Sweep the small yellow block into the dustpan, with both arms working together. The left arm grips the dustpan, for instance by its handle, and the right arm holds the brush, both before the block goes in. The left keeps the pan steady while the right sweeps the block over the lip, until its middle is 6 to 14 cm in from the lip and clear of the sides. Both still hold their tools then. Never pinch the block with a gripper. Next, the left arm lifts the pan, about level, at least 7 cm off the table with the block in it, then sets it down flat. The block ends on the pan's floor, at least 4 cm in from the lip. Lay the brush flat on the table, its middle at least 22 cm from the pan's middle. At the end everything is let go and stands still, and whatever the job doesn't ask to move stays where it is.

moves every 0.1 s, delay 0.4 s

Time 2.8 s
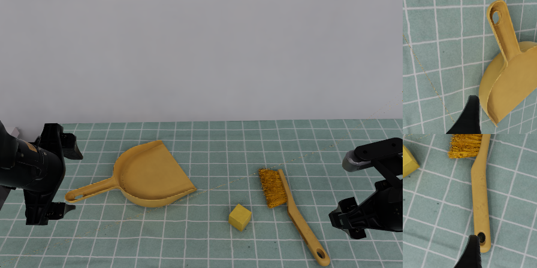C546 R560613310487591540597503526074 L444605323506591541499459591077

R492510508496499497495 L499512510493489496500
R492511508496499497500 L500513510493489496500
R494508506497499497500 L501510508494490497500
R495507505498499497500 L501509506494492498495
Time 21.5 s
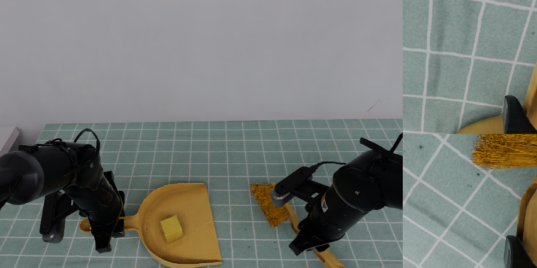C546 R548636309496600509583498555023 L457637317506599509486492599028

R501499502502501502490
R500499502
R500499502
hold
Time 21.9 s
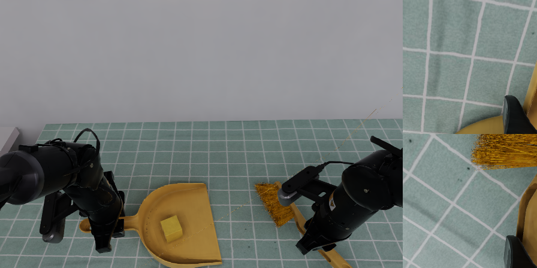C546 R550636309495599509583499555023 L457637317506599509486492599028

hold
hold
hold
hold
hold
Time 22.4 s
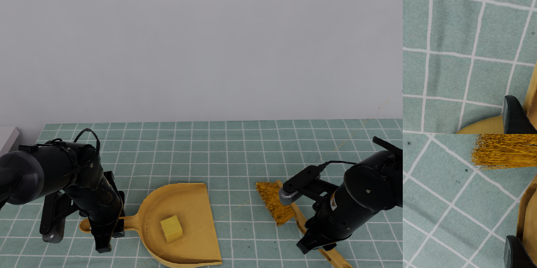C546 R551636309495599510584499555023 L457637317506599509486492599028

L500490500500500499490
L500480500500500497490
L500466500501500496490
L502453503503500495490
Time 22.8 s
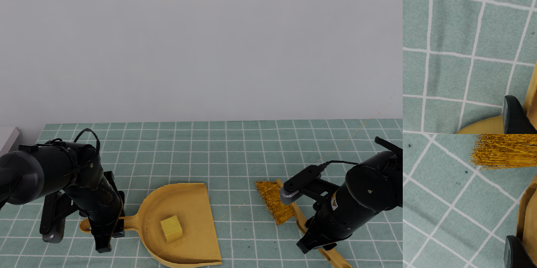C546 R551636309494599511584499554023 L457637317506599509486492599028

L503450504503499496490
L503452503502499496490
L503462502502499497490
L503470501502499497490
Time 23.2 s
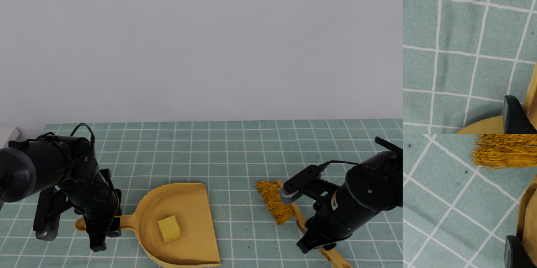C546 R551636309494599511584499554023 L456632316507600507487494599028

L503480502
L503487503
L504490503
L504491503502499498490
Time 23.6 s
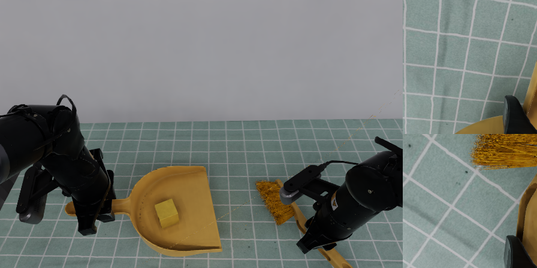C546 R551636309494599511584499554023 L456619317509599507487494599028

L503491503502499498490
L503492503502499498490
L502493503
L502496502
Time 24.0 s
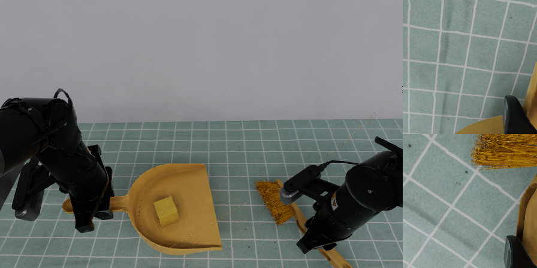C546 R551636309494599511584499554023 L456617316509599507487494599028

L501498501
hold
hold
hold
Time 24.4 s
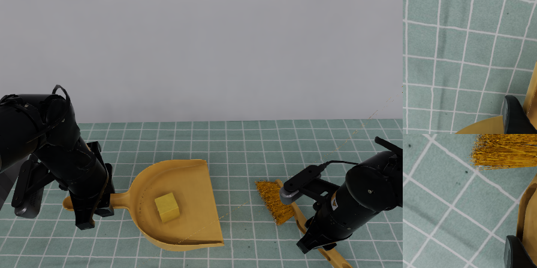C546 R551636309494599511584499554023 L457615317510599508486493599028

R500506500 L500513500
R500512500 L500526500
R500517500 L500537499500500502490
R500519500 L500541501
R500519499 L499539501
R500514499 L500529501
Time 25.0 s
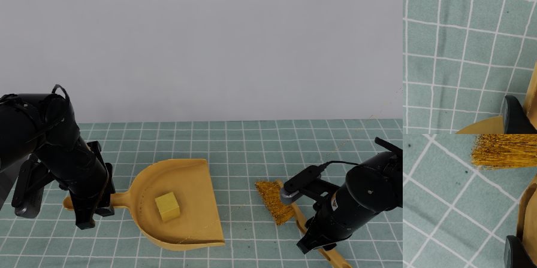C546 R551636309494599511584499554023 L457616317510599508486493599028

R500512499 L500524501
R500511500 L500522501499501502490
R500511500 L500521500
R500510499 L500520499
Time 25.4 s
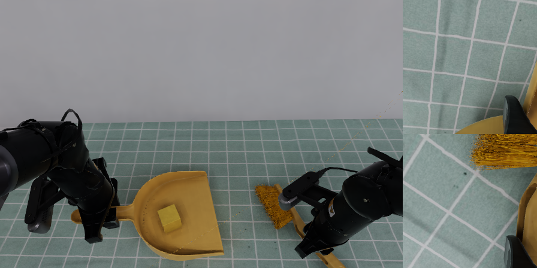C546 R551641309494599512584499554023 L457626317510599509485493599028

R500509499 L500518498
R500507499 L500515498
R500507499 L500514499
R500508499 L500514499
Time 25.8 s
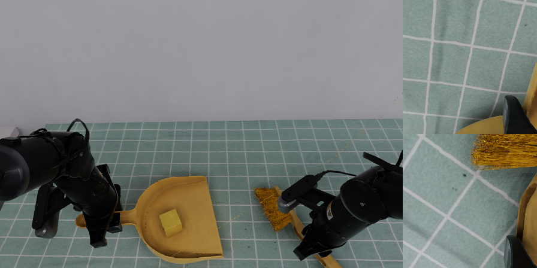C546 R551643309493599512584499554023 L457631317509599509485493599028

R500509498 L499516498
R500508498 L499514498
R500506498 L499511498
R500505499 L500508498
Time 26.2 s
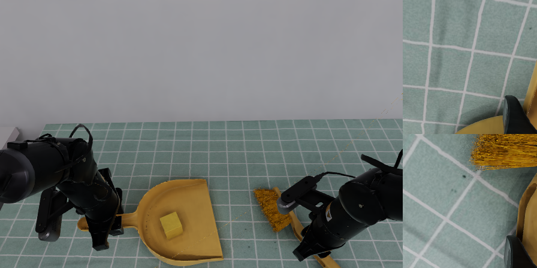C546 R551644310493599512584499554023 L457634317509599509485493599028

R500504498 L500508498
R500504498 L499508497
R500503499 L500506498
R499502499 L500503499
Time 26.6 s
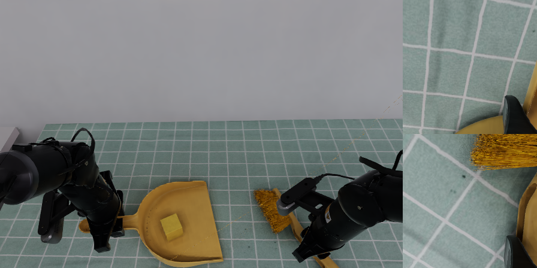C546 R551645309493599512584499554023 L457636317509599509485493599028

hold
hold
hold
R500501500499500500535 L500501500500500501533
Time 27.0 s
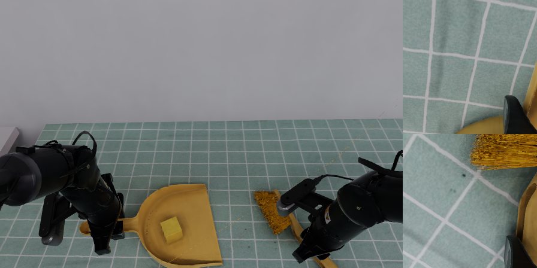C546 R551646309494599511584499554023 L457638317508599508485493599028

R500501500499500500535 L500501500500500501533
R500500500500500500527 L500501500500500501526
R500498501500500500507 L499500499500499500506
R500498501
R500498501
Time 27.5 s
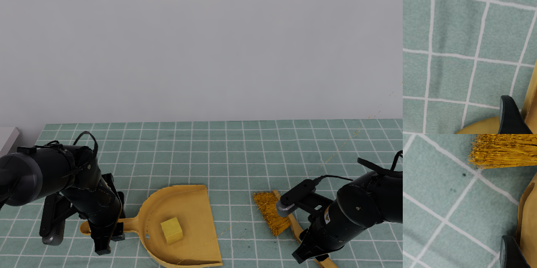C546 R551647309494599511584499554039 L457638317508599508486493599043

R500498501
R501486499 L499487499
R502474498 L498475497
R504457495 L497457496
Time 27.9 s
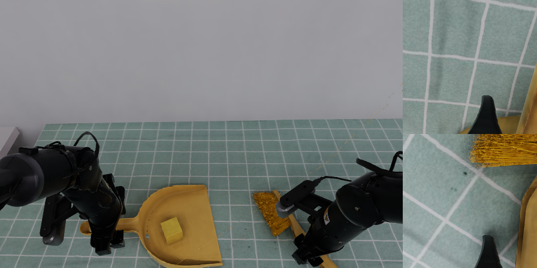C546 R551647309494599510584500554056 L457638317507599508486493599059

R505447492 L495444495
R505461494 L496458496
R505480495 L497476497
R504494497 L497491497
